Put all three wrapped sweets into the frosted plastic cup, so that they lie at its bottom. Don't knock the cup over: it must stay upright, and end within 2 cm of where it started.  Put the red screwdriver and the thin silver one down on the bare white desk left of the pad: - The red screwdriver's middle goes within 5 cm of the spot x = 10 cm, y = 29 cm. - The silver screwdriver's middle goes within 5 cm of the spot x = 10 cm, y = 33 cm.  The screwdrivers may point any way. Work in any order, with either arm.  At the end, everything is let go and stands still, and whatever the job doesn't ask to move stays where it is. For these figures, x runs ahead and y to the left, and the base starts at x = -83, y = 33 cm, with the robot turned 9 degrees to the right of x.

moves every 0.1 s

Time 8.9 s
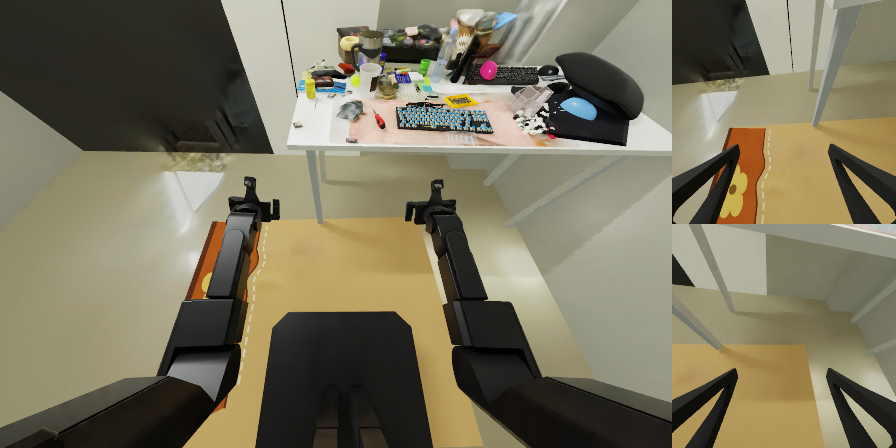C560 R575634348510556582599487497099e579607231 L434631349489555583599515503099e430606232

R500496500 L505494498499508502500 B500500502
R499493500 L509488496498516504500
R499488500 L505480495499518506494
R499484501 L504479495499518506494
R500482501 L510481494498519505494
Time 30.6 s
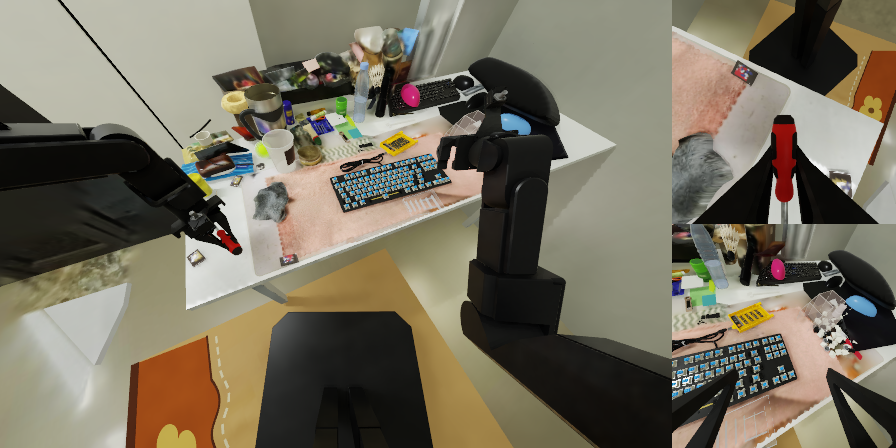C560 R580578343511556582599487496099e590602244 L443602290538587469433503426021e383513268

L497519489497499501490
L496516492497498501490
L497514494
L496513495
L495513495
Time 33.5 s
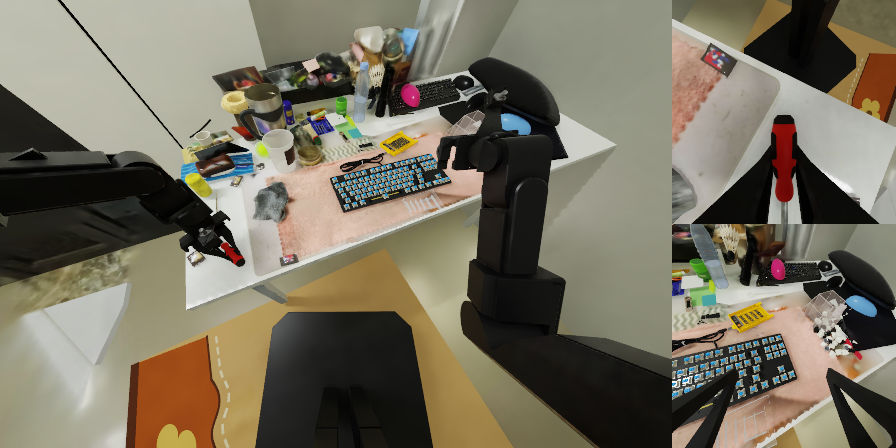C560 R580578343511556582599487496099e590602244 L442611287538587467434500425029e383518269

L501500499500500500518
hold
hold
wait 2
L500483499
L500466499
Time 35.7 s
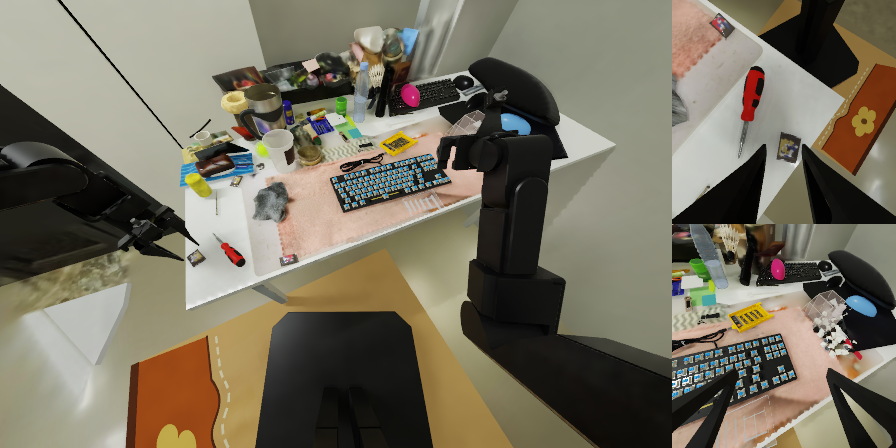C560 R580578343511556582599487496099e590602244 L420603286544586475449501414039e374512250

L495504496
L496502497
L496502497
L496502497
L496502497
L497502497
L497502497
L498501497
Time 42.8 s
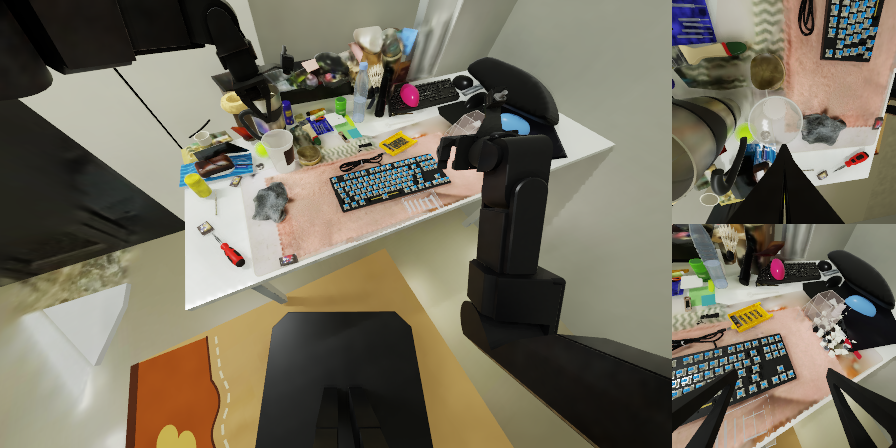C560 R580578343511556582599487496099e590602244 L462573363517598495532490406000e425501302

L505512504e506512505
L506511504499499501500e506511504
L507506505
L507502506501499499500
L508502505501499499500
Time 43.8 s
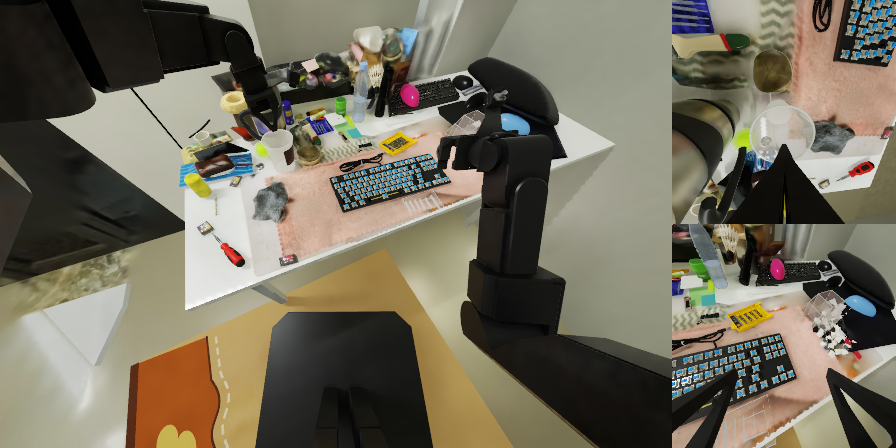C560 R580578343511556582599487496099e590602244 L463580366515599495537490408000e429507304

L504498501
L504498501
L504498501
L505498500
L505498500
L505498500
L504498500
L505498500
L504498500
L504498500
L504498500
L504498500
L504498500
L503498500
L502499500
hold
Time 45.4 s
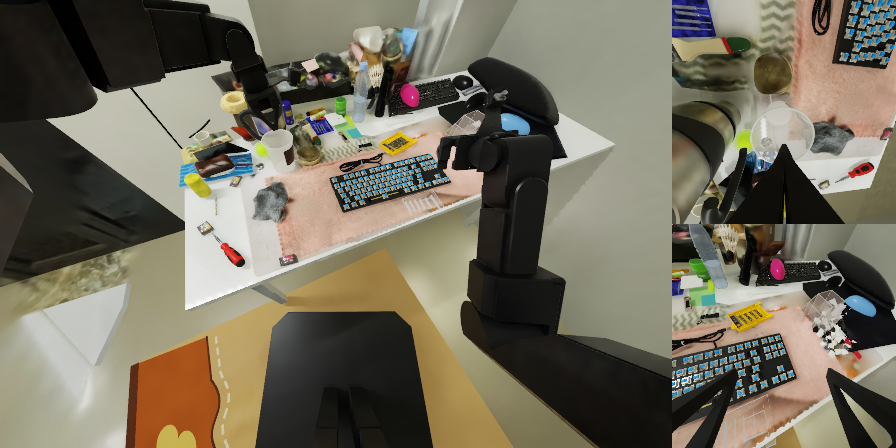C560 R580578343511556582599487496099e590602244 L464580366515599495537490408000e429507304

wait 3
L494489492500503499514
L488478484501506499505
L480485475501510498507
L472493474503512497500
L477504475501511497505
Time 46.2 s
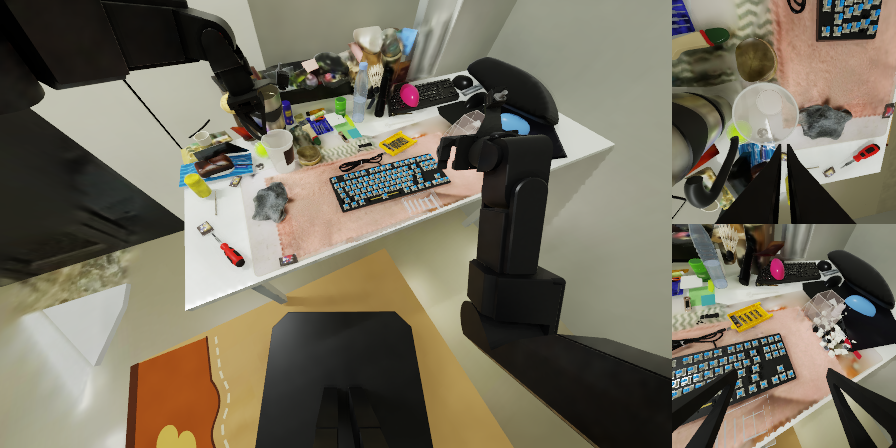C560 R580578343511556582599487496099e590602244 L457578358516599494522491403006e419504299

L480505472500512496507
L480506472501513496506
L480508472500511496500
L478512470499510497507
L480511469500513496507
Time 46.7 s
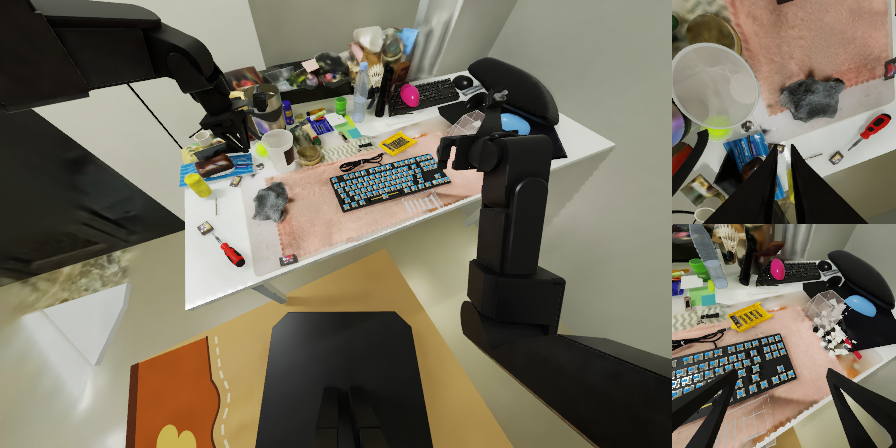C560 R580578343511556582599487496099e590602244 L447582346518598492499492400016e407507292

L482509471500512496500e471516479
L481509472500510496507
L480510470500512496507
L482508471500511495500
L480508473501511496507
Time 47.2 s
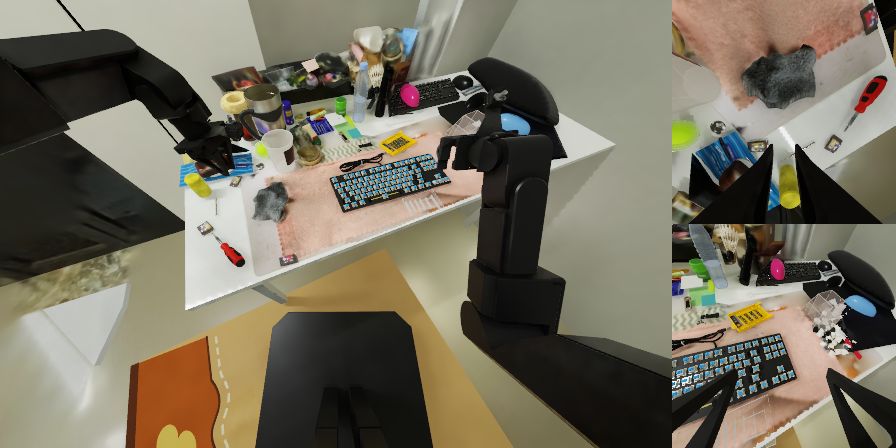C560 R580578343511556582599487496099e590602244 L436588333519597488477493403025e394516283

L481508471501512496506
L485507472500511495500
L483507473501511495507
L483504471501513495507
L486501470501513496500
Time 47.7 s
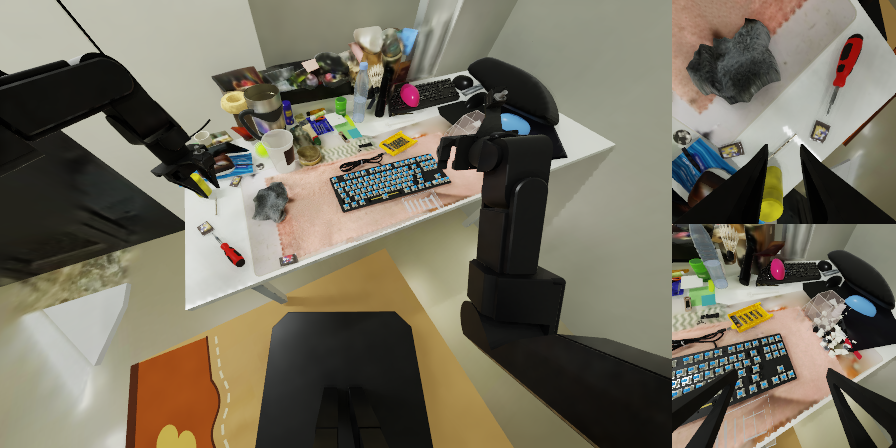C560 R580578343511556582599487496099e590602244 L426593322523596485457496410035e386521273

L486505468501514497507
L485509468500514498507e488478480
L483507467499511499500e490476482
L484500482501508500500
L490505485499505500500
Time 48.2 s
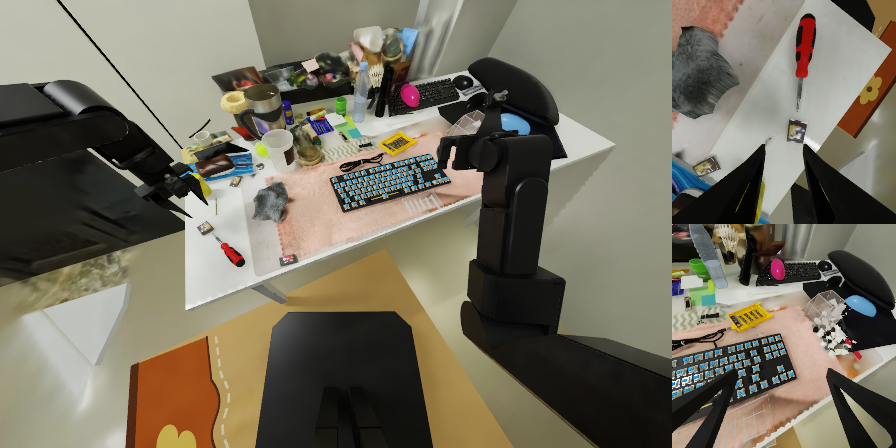C560 R580578343511556582599487496099e590602244 L419598311523596482442499419042e381515265

L494509489500504500500
L494508491
L493508489499502500500
L494508490
L495509488499501499500
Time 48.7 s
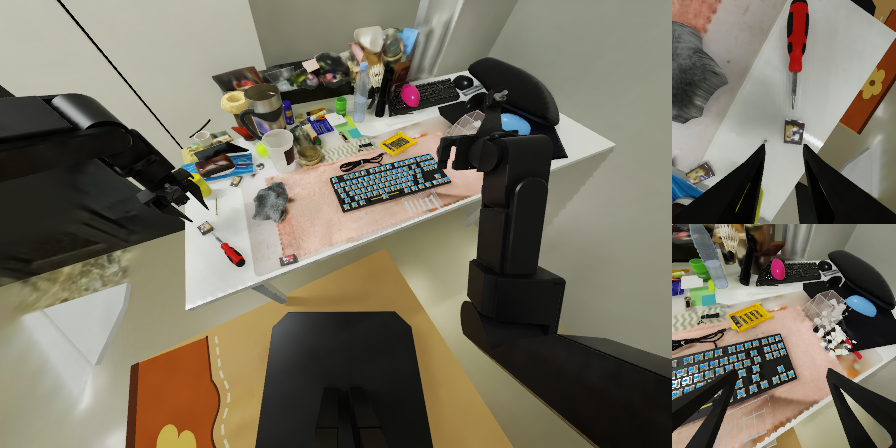C560 R580578343511556582599487496099e590602244 L418601311523596483438501422042e381515265

L495509488499501499500
L493509487498501500500e498496497
L495507489e499496498
L496502492
L499496499
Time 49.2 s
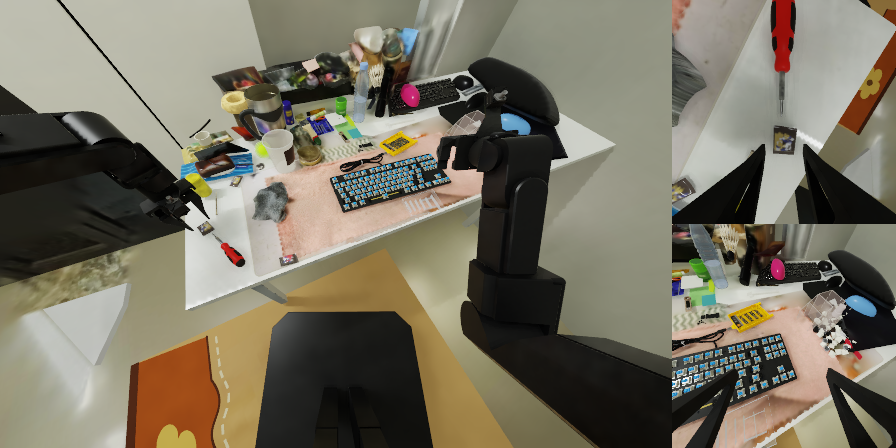C560 R580578343511556582599487496099e590602244 L417606307522596481436499423042e381516265

L499496499
L499495499
L499495499
L499495499
L499495500
L499495500
L499497498
L499498497
L499498497
L499498497
L499498497
L499498497
L499498497
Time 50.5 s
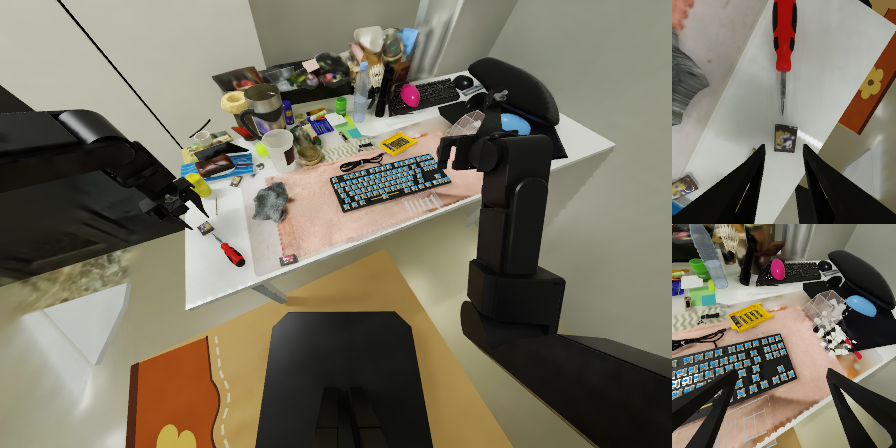C560 R580578343511556582599487496099e590602244 L417605307523596481437500423042e380515264

L499498498
L500498498
L500498498
L500498498
L500498498
L500498498
hold
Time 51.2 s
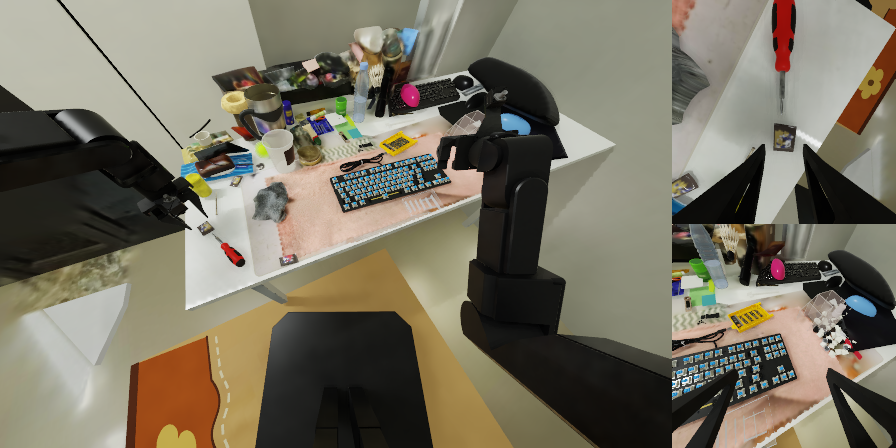C560 R580578343511556582599487496099e590602244 L417605307523596481437500422042e380515264

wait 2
L501506499
L501511500
L500514498499499500500
L500512497
L498511498
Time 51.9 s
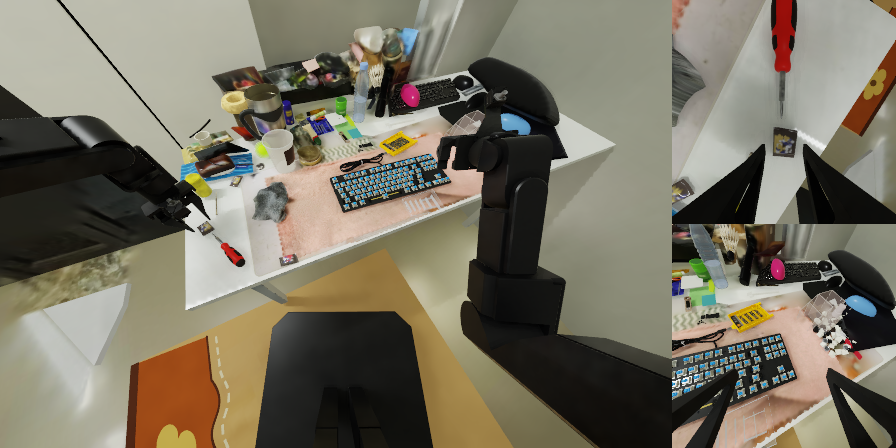C560 R580578343511556582599487496099e590602244 L417607307524596482437501422042e380516264

L499510501
L500513500
L500512500
L501511500
L502511500
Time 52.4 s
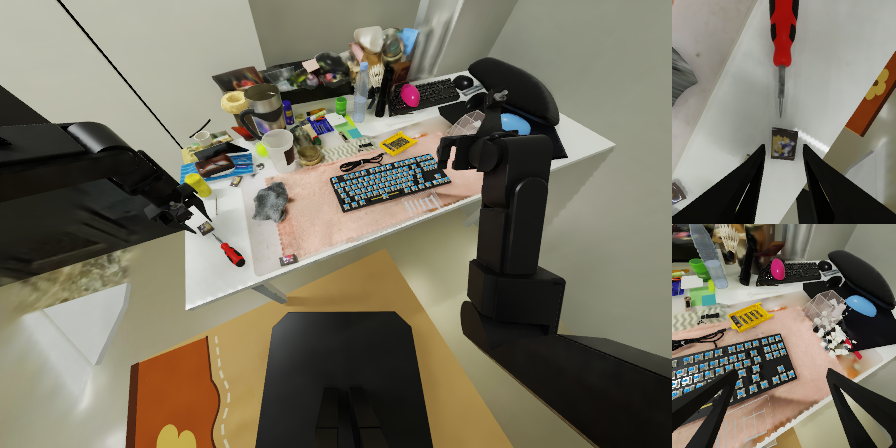C560 R580578343511556582599487496099e590602244 L416609307524596483437502422042e380517264

L502510500
L502507500
L501505501
L501505501
L501505501
L501505501
L501505501
L501505501
L501505501
L501505501
L501505501
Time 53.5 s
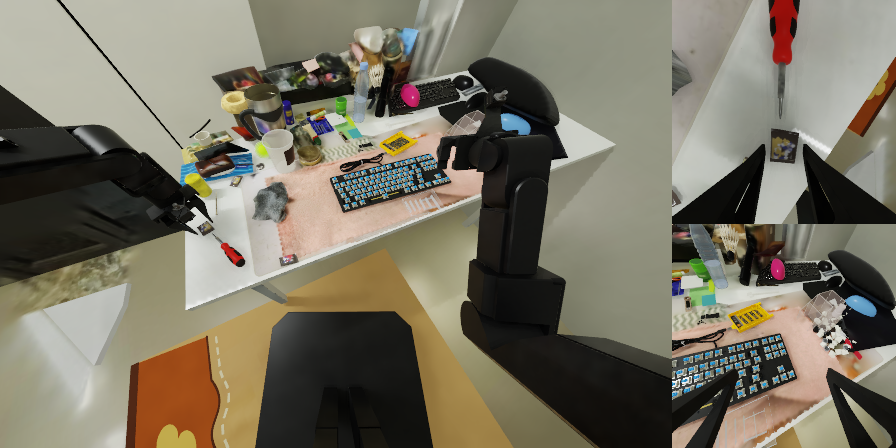C560 R580578343511556582599487496099e590602244 L417611307523596482438501422042e381518265

L501504500
L501502500
hold
hold
hold
L500500500500500500460
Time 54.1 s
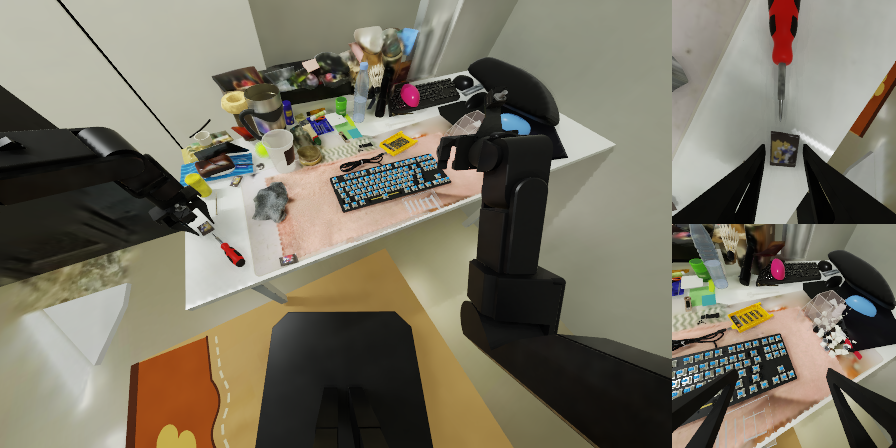C560 R580578343511556582599487496099e590602244 L417612307523595482437500422035e381518266

L500500500500500500460
L500500500500500500472
L500500500500500500485
L500500500500500500487
L499500500500500501488
L500500500500500500488
L501482501
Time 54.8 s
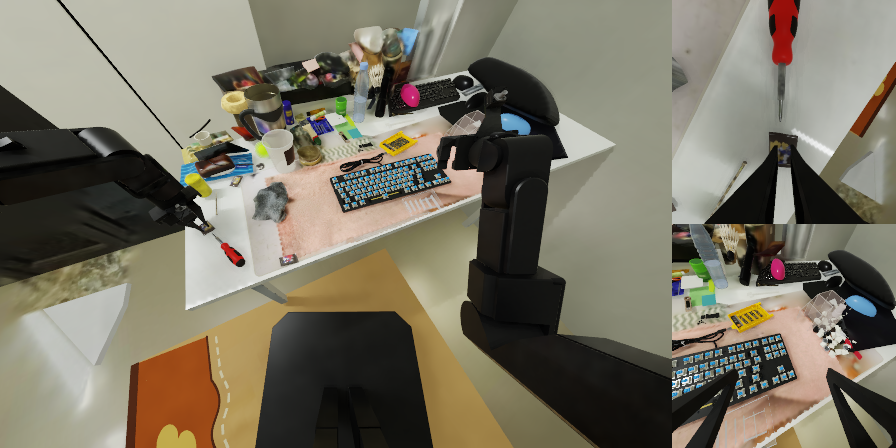C560 R580578343511556582599487496099e590602244 L417612307523595481437500422013e381518266

L501464502
L511452518502495503490
L520452530503489505490
L526466536503490504490
L526475541503491503490
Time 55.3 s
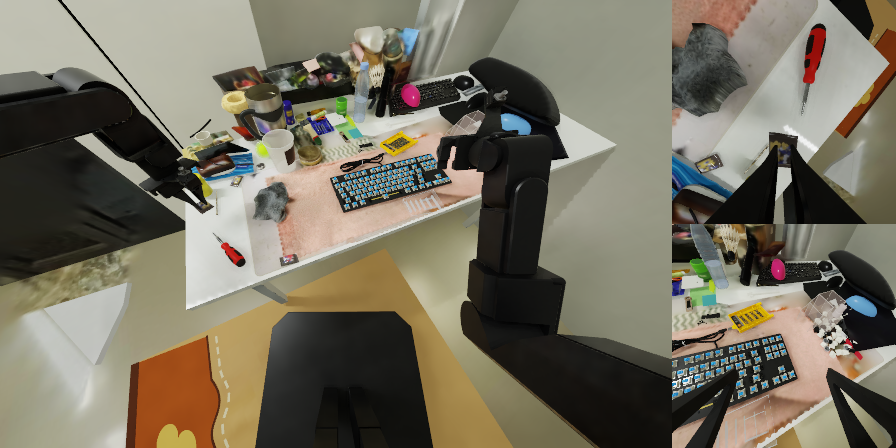C560 R580578343511556582599487495099e590602244 L424594315519597482449494414013e384515270

L522483535501489503490e520493528
L510493521501492502490e514486518
L501489524502493506490
L509484526500490506490
L516483534500490507490
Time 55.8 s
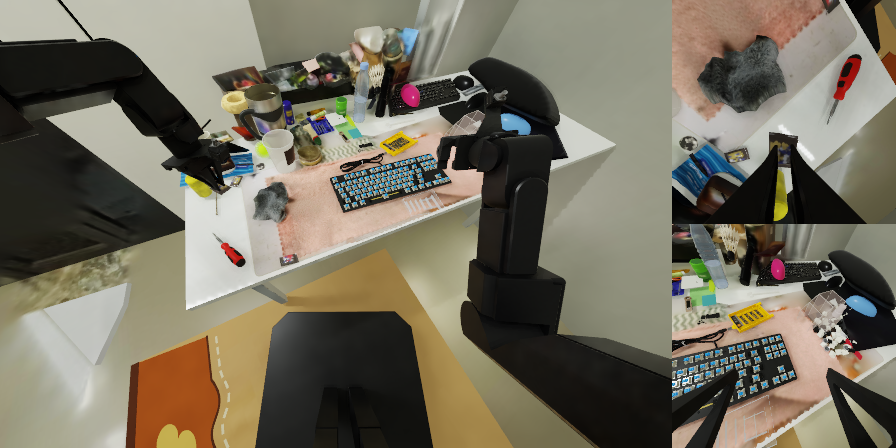C560 R580578343511556582599487496099e590602244 L434590325518597482464490407013e394510281

L509487525502495505490
L505487522502494505490e524473517
L508487523500489505490e529472518
L514481533501490508490
L511486524502495505490
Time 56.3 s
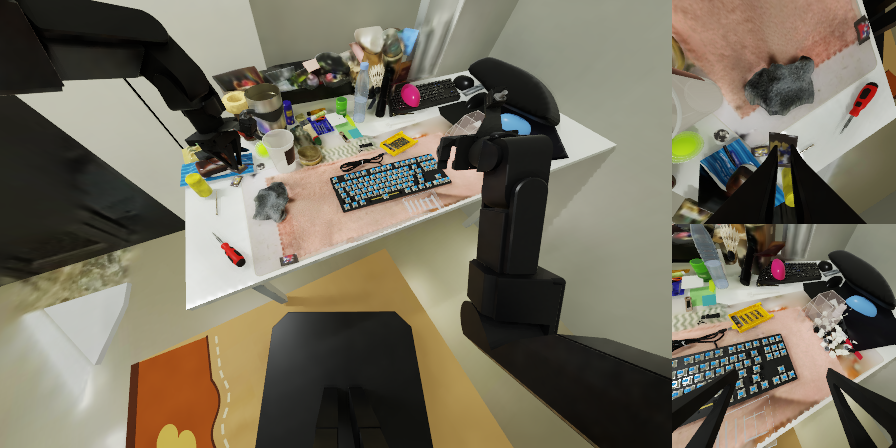C560 R581578343511556582599487495099e590602244 L444585336514598484477487404013e409500292

L505488521501494506490
L508485524500490505490
L514481534502490508490e534492517
L511483525502494505490e516500509
L508487523502493502490
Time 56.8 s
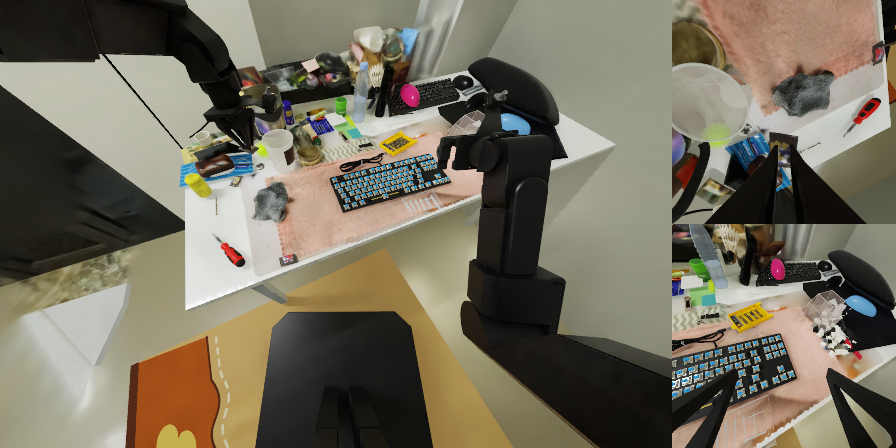C560 R581578343511556582599487495099e590602244 L451579347509598485491486401013e423496299

L512490524500490503490
L516488530500490507490
L512489521501495505490e522503509
L505488524503494506490e516507507
L512490527501488501490
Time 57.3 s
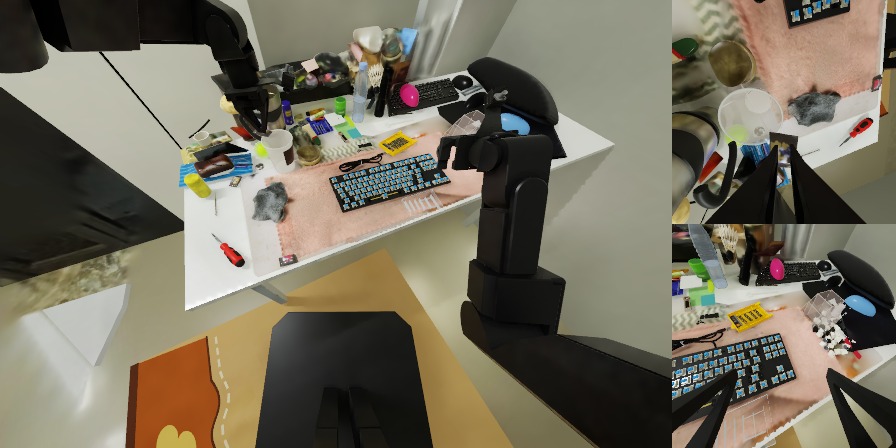C560 R580578343511556582599487496099e590602244 L459575356507599484503484401013e434497304

L512495531500488507490
L514512523501492507490e528526512
L506529514501493504490e510532507
L501528504499494499490
L497523502500496500490
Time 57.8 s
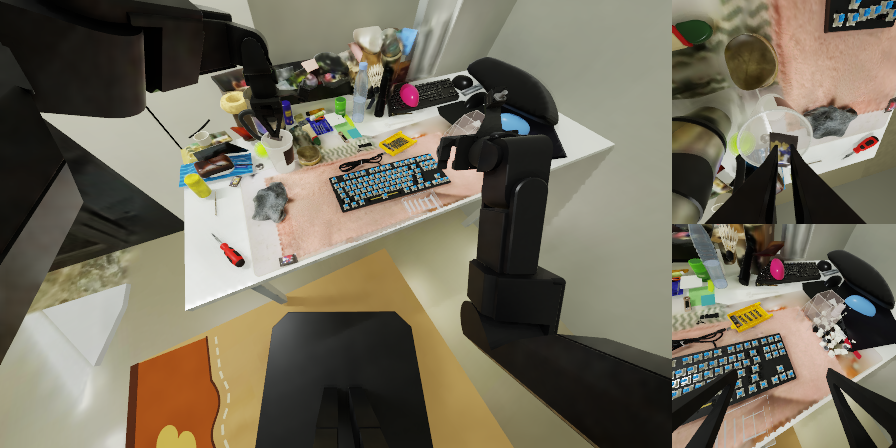C560 R580578343511556582599487496099e590602244 L463585364501599483520483403013e446511309

L500518501
L501510501e491512499
L501515497e489516499
L505515497500499496490
L496514498
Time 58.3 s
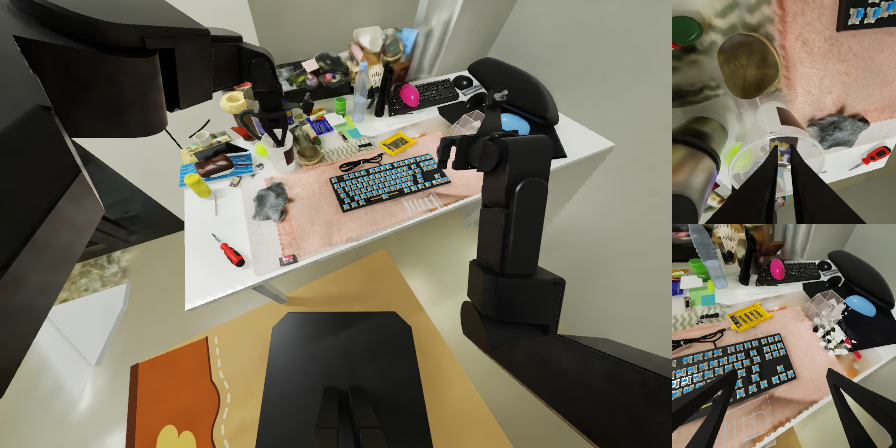C560 R580578343511556582599487496099e590602244 L465591364500599484520485403013e445516309

L495508498
L496508498
L496506499
L496508498
L496508498e493507499
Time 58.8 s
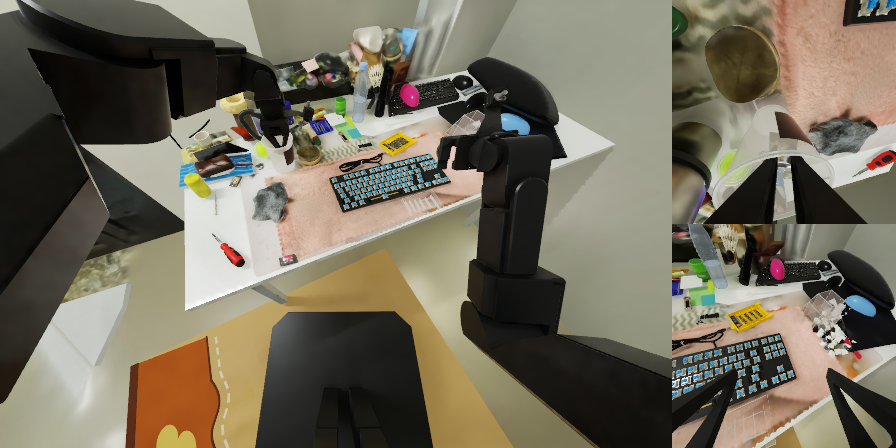C560 R580578343511556582599487496099e590602244 L464596363500599484519485403014e445518309

L497507499e493507499
L499506499
L494504500
L494504499
L495502499
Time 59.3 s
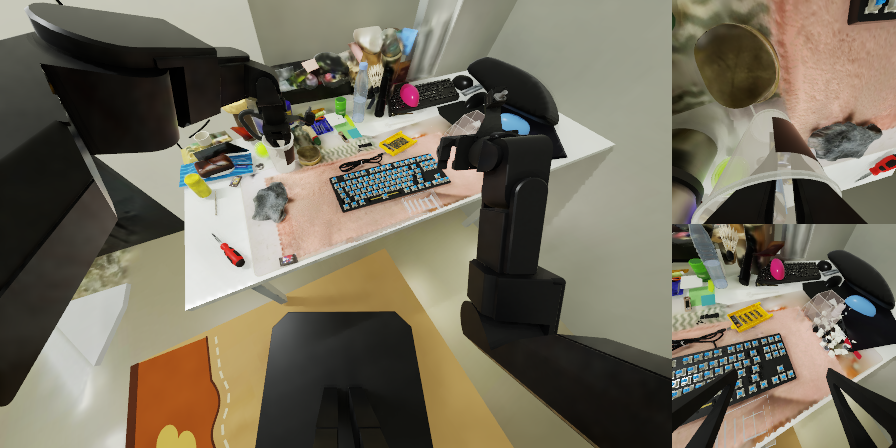C560 R580578343511556582599487496099e590602244 L465599363501599484519484403014e444521309

L494499500
L494499500
L495499500
L494499500
L495499500
L495499500
L494499500
L494499500
L494499500
L495499500
L495499500
L494499500
L495499500
L495499500
L494499500
L495499500
L494499500
L494499500
L494499500
L494499500
L494499500
L494499500
L495499500
L493498498
L492497497
L493496497500500500514
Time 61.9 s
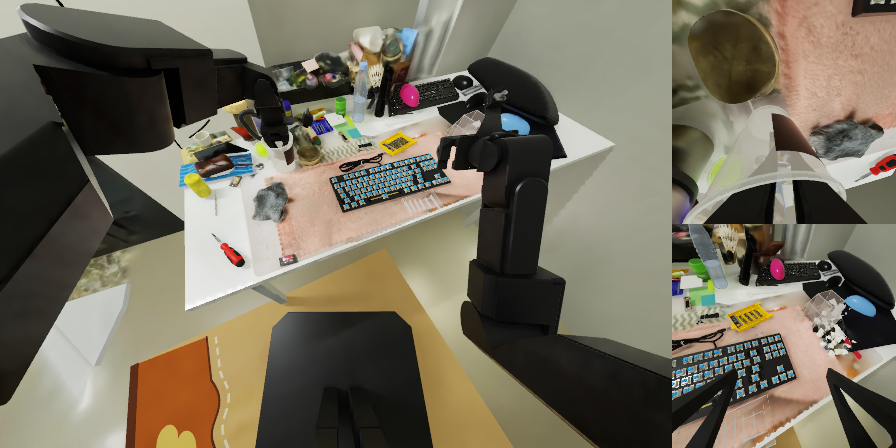C560 R580578343511556582599487496099e590602244 L463600362501599484521484403014e442521309

L497496499500500500510
L500496499500501500508
L500496500501501499505
L500496500
L500496499
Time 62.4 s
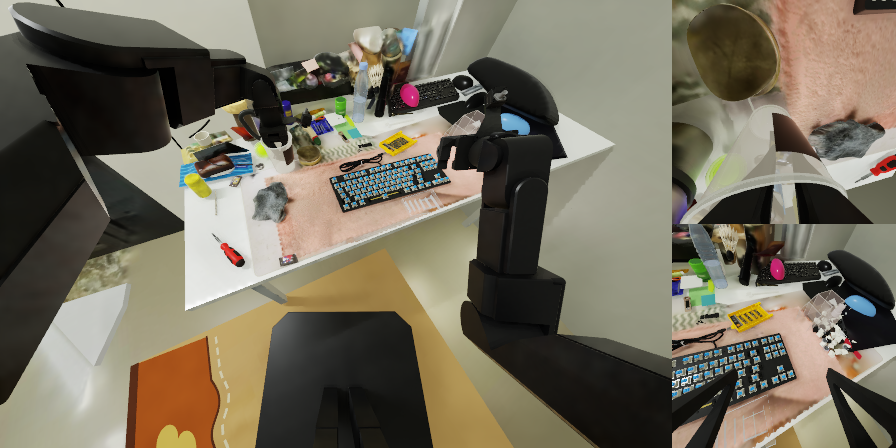C560 R580578343511556582599487496099e590602244 L463600362501599484521484403018e441520308

L499487501500501500496
L499479502
L500462504
L500446504502500499508
L500446489504500496514
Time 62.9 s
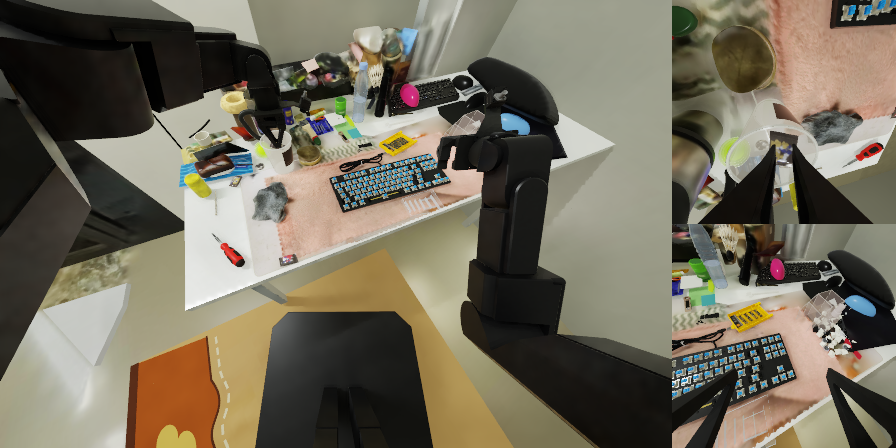C560 R580578343511556582599487496099e590602244 L463590362501599483521483404018e439515308

L503454472505500493500
L503478457504503493500
L509495455504504493491
L514504454502504493491
L511501467501505495495
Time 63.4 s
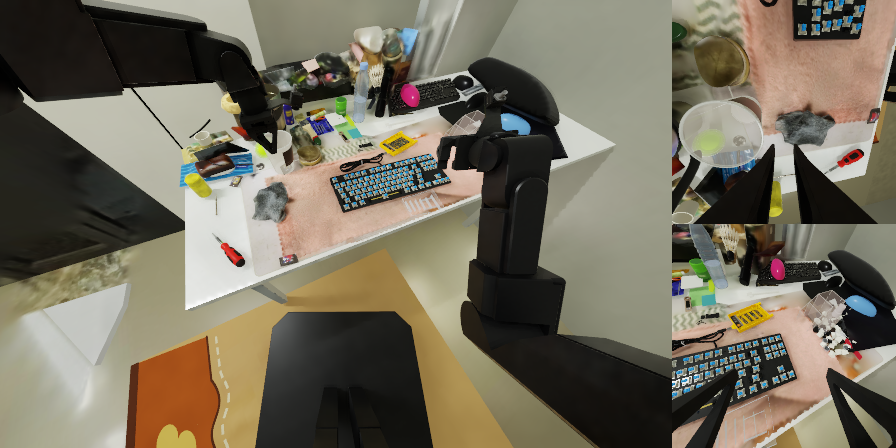C560 R580578343511556582599487496099e590602244 L465583346513599490523488404021e415504297

L508499470502504495505
L507501469504501495500
L506504458503501494500
L505502469502502495500
L507502469502503495505
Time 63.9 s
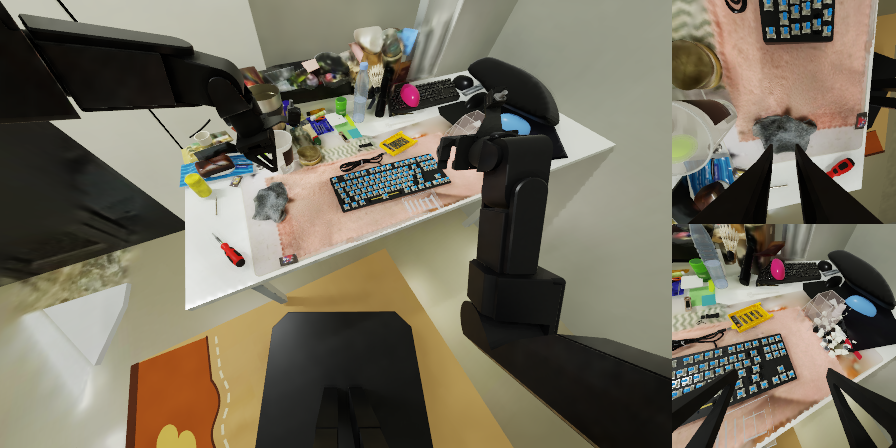C560 R580578343511556582599487496099e590602244 L467584334520598497524492403026e404505290

L508506466503501495505
L507509455502501493500
L505506466501502495500e479513484
L506504467501502495505e481514484
L508505467503500494505
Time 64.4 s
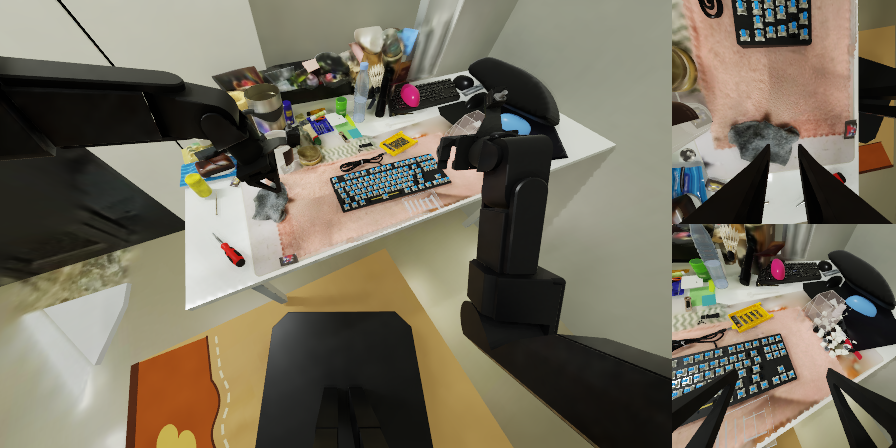C560 R580578343511556582599487495099e590602244 L470589321529596502525495403032e396510283

L507507456502501493500
L505504467501502495500
L506503467501502496505
L506505467504500495505
L507508454502501493500
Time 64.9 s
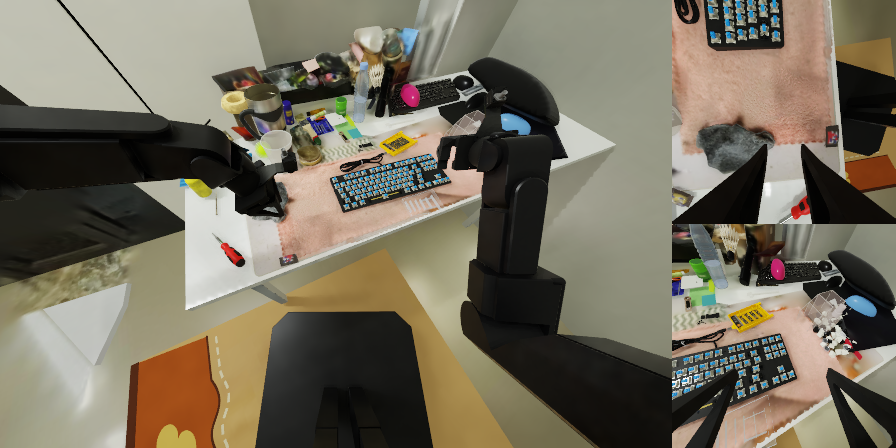C560 R580578343511556582599487496099e590602244 L472592307537593508526498403037e389515277

L504505464500502495500
L505504466500502496505e489513485
L505507467502500495505e488516484
L506507460501500493500
L505502468502501495500
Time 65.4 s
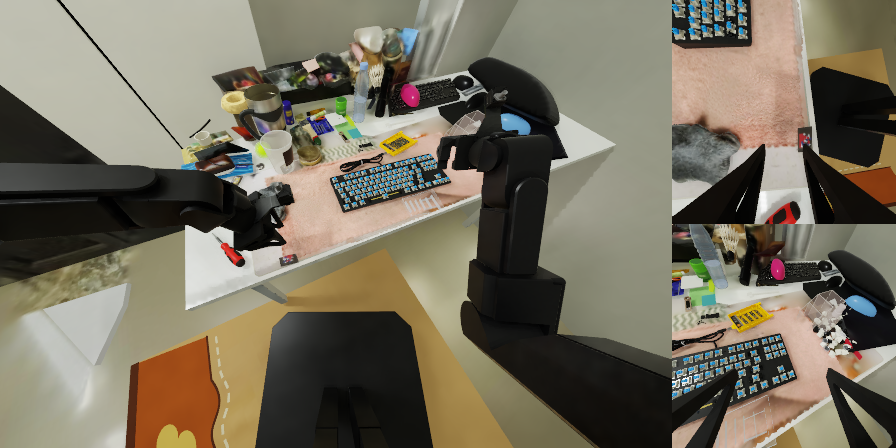C560 R580578343511556582599487496099e590602244 L474596293544589512527500404042e384522270

L504506476501501497500
L503510481
L500512484499500499500
L500508487
L500506488499501499500
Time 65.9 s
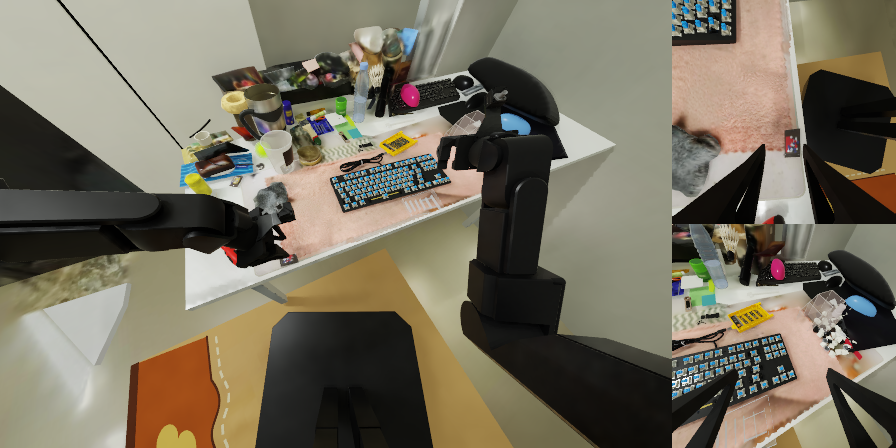C560 R580578343511556582599487496099e590602244 L475601288547587513527500404042e383526269

L500505489
L499506490500500499500
L499506490
L499506488
L499502491
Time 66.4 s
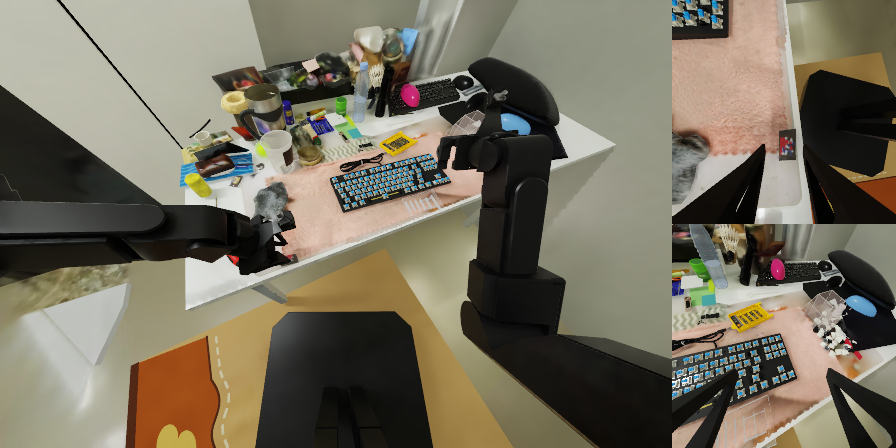C560 R580578343511556582599487496099e590602244 L475604286548587514527501404042e384528269

L500500493
L500499495
L500499495
L500499495
L500499495
L500499495
L500499495
L499499497
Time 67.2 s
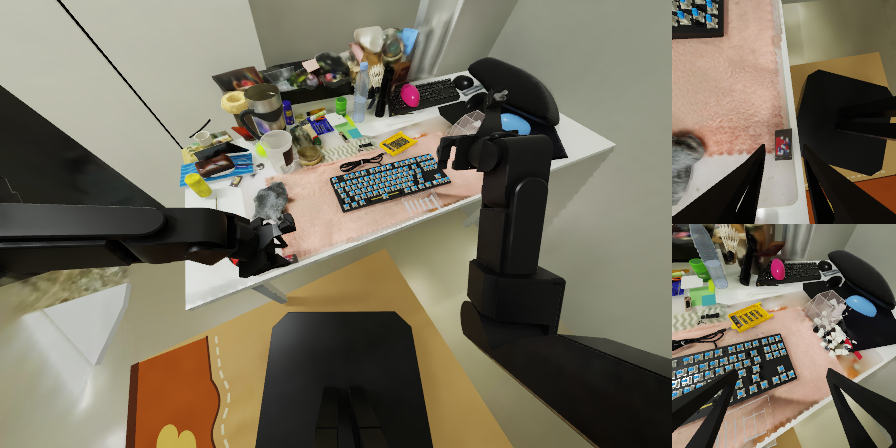C560 R580578343511556582599487496099e590602244 L476604284548587513526500404042e383528269

L499499498
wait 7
L499508502500499499500
L500515502500497499500
L498520502499497501500
L498519503
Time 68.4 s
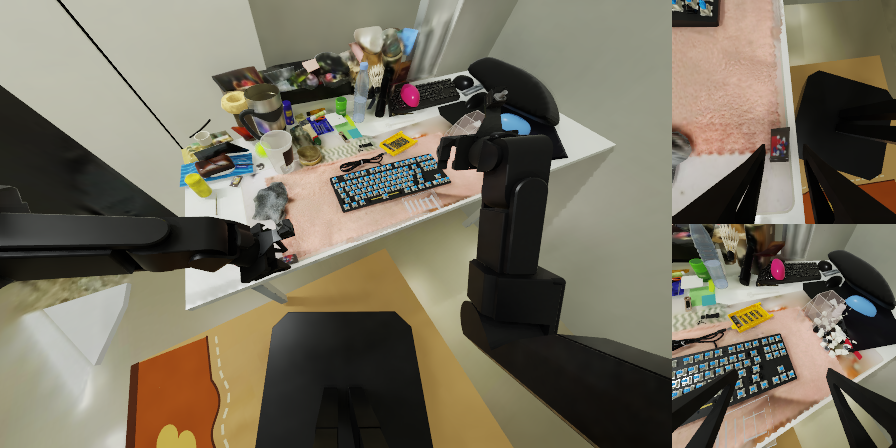C560 R580578343511556582599487496099e590602244 L475608283549586514529499404042e383530268

L500514505
L501511504
L502507504500500501460
L502505504500500501460
L502504503500501500473
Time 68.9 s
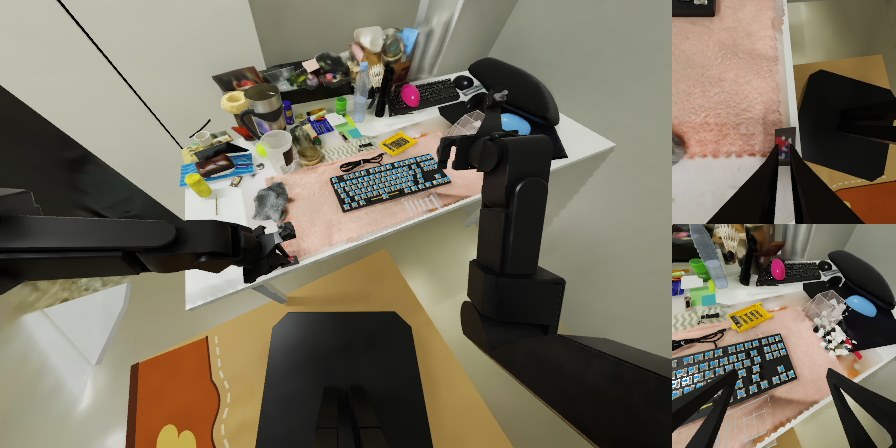C560 R580578343511556582599487496099e590602244 L475610284549586514529499404011e384531269

L501504503500501500489
L501504504500500501491
L500504504501500501492
L501503504500500501492
L501484504
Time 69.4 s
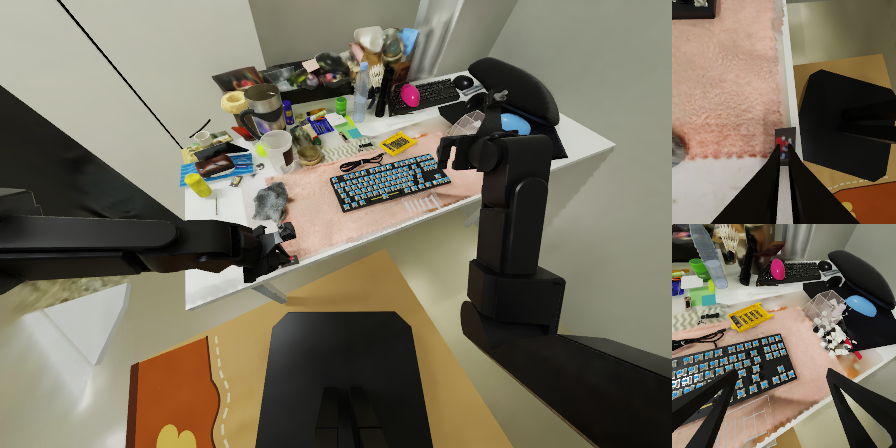C560 R580578343511556582599487496099e590602244 L475610283548587514529499404009e384531269

L501464506
L500453526501499501492
L497452546502496503492e497475499
L495466554503496504492e502484505
L495478554503495503492
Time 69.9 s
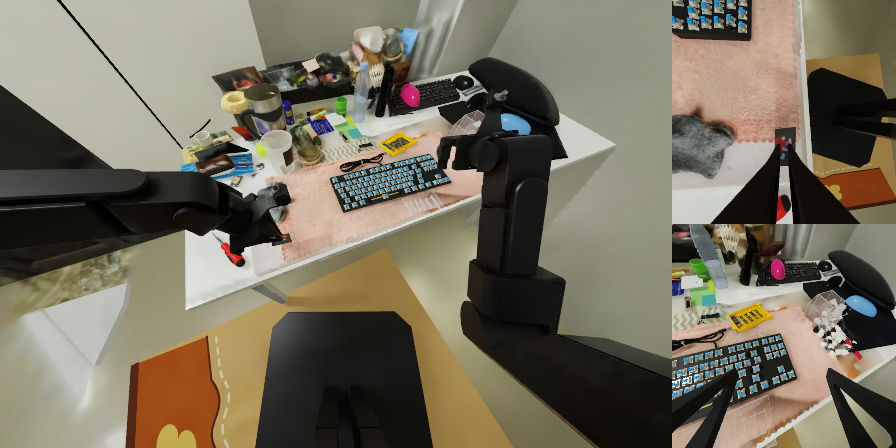C560 R580578343511556582599487496099e590602244 L472595293542590510532496405009e383523268

L496484551502495504492
L500486538502497502492
L500485538502497502492
L497485540500497503492
L498481550502496503492
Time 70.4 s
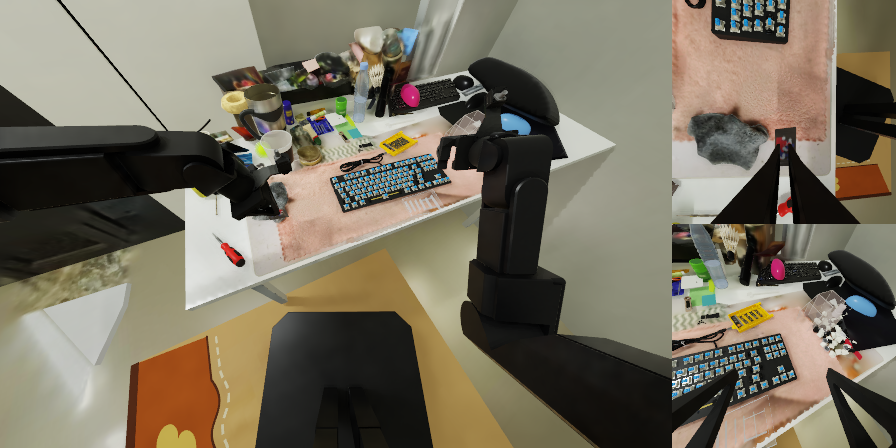C560 R580578343511556582599487496099e590602244 L470591308536593510536496407009e386519273

L499484540502496501492
L499484538501497501492
L498483540500497503492
L498479551502495503492e514496517
L501481539502496501492e510499512
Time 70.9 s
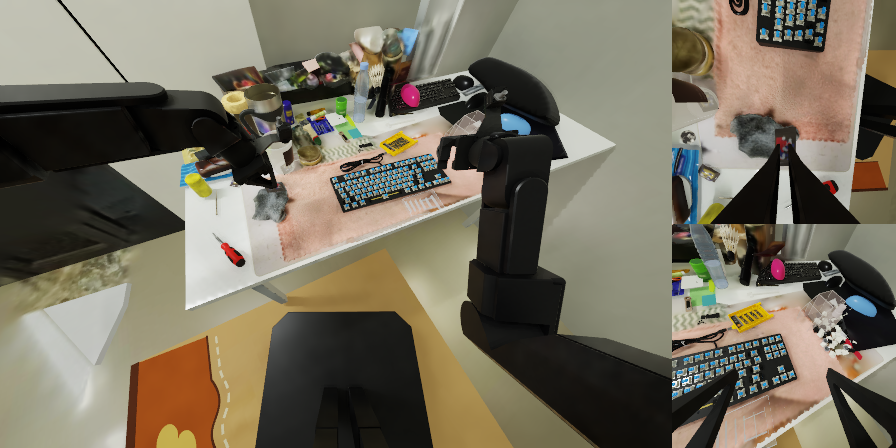C560 R580578343511556582599487496099e590602244 L467586324530595511541498409009e391516279

L500484536501496501492
L498485536499497502492
L499481546500496502492
L500480539502496501492
L500480538502496501492
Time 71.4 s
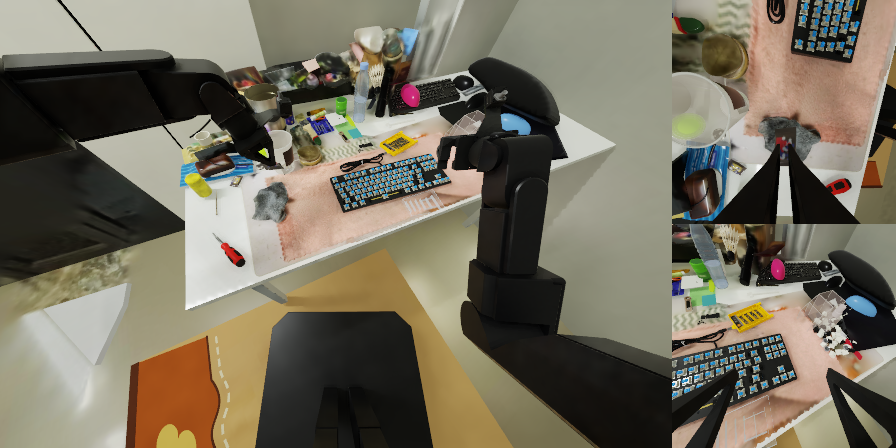C560 R580578343511556582599487496099e590602244 L465583337524597509544497410009e396515285

L499481538500496502492
L499477547501495503492
L501480537501497501492
L499482536501496501492
L497484539500495502492
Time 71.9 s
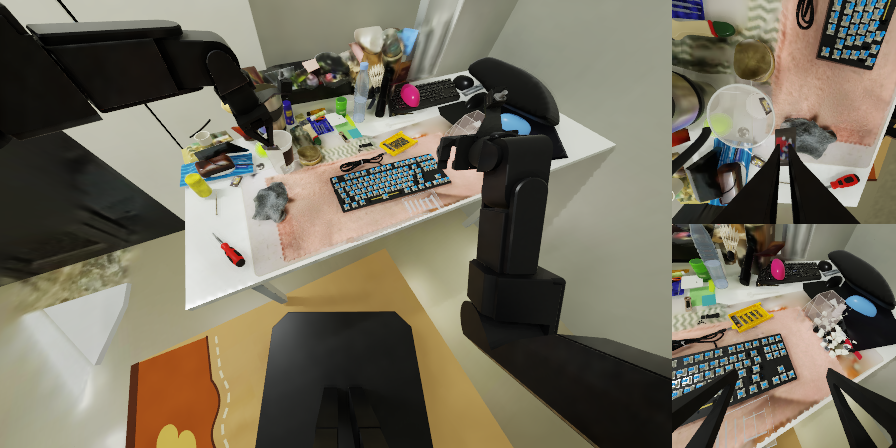C560 R580578343511556582599487496099e590602244 L463579351518598507548498412009e404512291

L498481547501495503492
L501483535501496501492
L501501525501496500492
L500519517500497501492
L500523514500497502492
